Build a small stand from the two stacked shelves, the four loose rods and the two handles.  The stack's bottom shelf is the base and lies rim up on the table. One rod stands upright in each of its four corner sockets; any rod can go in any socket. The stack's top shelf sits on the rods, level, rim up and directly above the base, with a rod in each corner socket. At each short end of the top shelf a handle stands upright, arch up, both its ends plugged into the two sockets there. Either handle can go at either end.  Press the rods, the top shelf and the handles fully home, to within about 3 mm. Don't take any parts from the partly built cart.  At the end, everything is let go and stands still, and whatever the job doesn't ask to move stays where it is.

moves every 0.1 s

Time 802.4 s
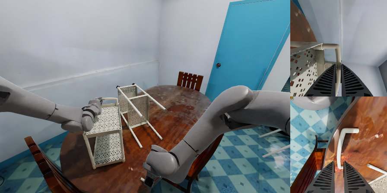C526 R520668360512586550412486544027e576549320 L420600440492515599492401515014e410516311 E500527

L503501500500500500487
L502501500500500500487
L501501500499500500487
hold
hold
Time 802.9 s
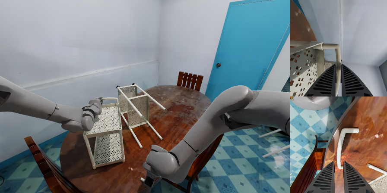C526 R520668360512586550412486544027e576549320 L420600440493515599492401515014e410516311 E500527

hold
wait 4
L500501500500500500514
hold
hold
L500500500500500500494
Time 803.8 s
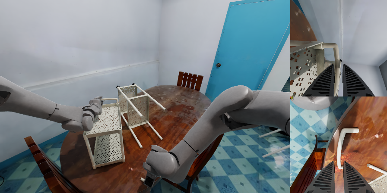C526 R520668360512586550412486544027e576549320 L421600440493516598492401515025e410516311 E500527

L500500500500500500492
L500501500500500500495
hold
hold
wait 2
L499500499
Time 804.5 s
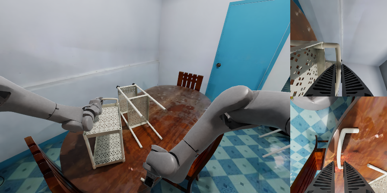C526 R520668360512586550412486544027e576549320 L421601440493516598492401515017e410516311 E500527

L500501497
L501502495
L500504495
L499506496
L498509496
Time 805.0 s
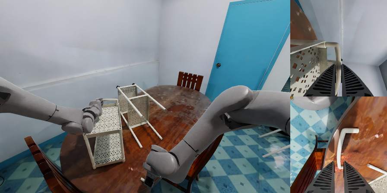C526 R520668360512586550412486544027e576549320 L422602438493515599492401515017e410517311 E500527

L499509496
L499510497
L499513496
L500514496
L501514496
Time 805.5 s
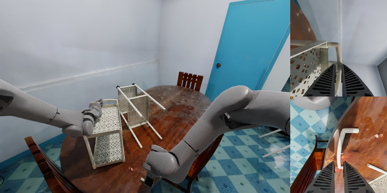C526 R520668360512586550412486544027e576549320 L421603438492513599493401513019e410519312 E500527

L502514496
L501513496
L501513497
L501513497
L501513497
L501513496
L501513496
L501513497
L501511497497500499508
L500509498497500499508
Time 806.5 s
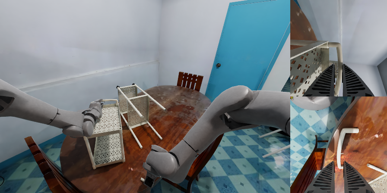C526 R520668360512586551412486544027e576549320 L421604437493514599493401513025e410519312 E500527

L500503500
L499497501
L499497501
L498496502
L498499501
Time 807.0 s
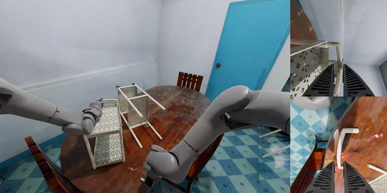C526 R520668360512586551412486544027e576549320 L422603438493515599492401515027e410518311 E500527

hold
hold
hold
L498501500
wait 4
L500501501497500499500
L499501502494500498500
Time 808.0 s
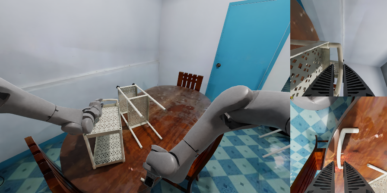C526 R520668360512586551412486544027e576549320 L421604437493519598491402518027e409516311 E500527

L499498504492500497500
L499497504491500496500
L501496504491500496500
L501496503493500497500
L502497503497500498473
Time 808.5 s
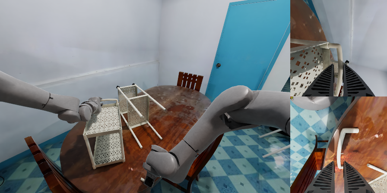C526 R520668360512586551412486544027e576549320 L420603438493533594487406532020e408508308 E500527

L502498502499500499473
L502502501499500499487
L502502501500500499487
L502502501500500500487
L502502501
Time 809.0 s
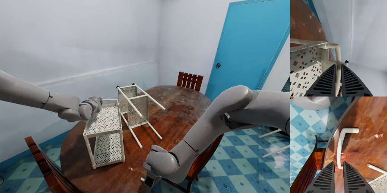C526 R520668360512586551412486544027e576549320 L420603439493533594486406532014e408507308 E500527

L502502501
L502502501
L502502501
L501502500
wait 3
L500502500501500500490
L500501500502500500490
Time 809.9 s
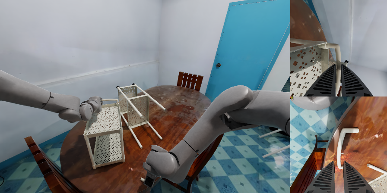C526 R520668360512586551412486544027e576549320 L420602439493532594486406531014e408508308 E500527

L501502499504500501490
L502501498505501501490
L502502498505501502490
L502502498506501502490
L503502498506501502490
